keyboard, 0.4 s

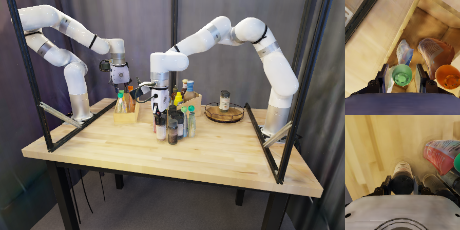R -53 393 861, 0 100 0, 34 0 94, 42. L -310 352 1192, -1 100 1, 84 0 54, 43. Camera 502, 0 39 92, 100 0 0

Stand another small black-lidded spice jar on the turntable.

R> a2 r36 s2 x42 L> r1
